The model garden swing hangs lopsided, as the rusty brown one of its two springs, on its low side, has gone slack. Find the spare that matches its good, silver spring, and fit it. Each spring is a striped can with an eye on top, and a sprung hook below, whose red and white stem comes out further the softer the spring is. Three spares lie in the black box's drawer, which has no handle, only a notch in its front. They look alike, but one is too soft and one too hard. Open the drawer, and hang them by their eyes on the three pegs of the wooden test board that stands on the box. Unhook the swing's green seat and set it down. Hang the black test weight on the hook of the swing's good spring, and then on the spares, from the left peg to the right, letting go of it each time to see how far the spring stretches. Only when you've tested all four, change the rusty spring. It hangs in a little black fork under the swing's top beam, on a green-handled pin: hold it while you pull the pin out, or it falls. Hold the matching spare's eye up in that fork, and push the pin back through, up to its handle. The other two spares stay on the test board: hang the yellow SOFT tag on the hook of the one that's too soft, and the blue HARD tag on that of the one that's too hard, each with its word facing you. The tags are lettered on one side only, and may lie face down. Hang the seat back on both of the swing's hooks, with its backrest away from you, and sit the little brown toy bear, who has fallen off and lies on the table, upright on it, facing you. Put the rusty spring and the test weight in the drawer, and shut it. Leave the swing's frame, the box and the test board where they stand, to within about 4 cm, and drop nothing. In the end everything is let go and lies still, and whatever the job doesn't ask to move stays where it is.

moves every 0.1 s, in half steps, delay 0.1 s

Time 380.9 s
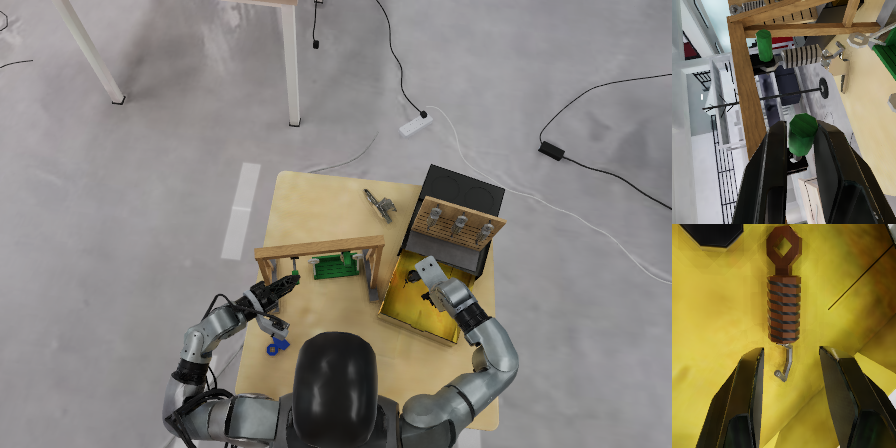C566 R572759320518593533586469541029e579699273 L488716316577524559473596496014e434722251

R492460500507500505500
R494464499507500505500e511472492
R494464499509500504500e512470488
R489466496509500504500
R487466494511500506500
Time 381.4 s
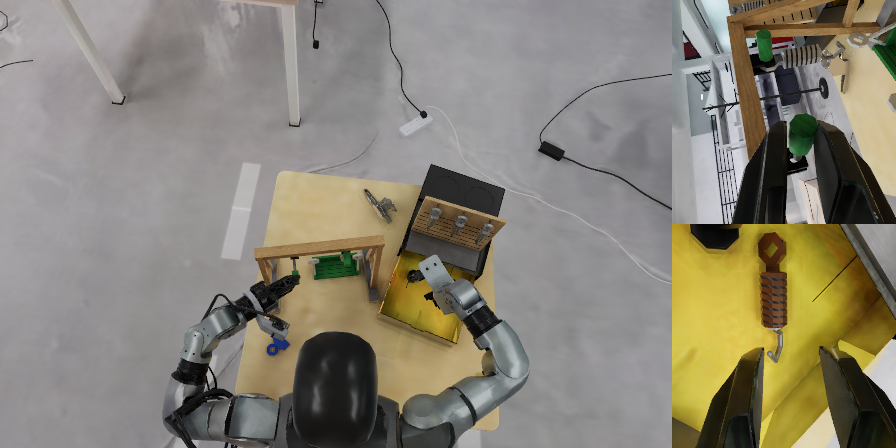C566 R571752319517592536587469539029e582695270 L488716316577524559473596496014e434722251

R489462496514500508500
R489460496514502508500
R487464498513502506500
R486472492516504507500
R487478484520506510500
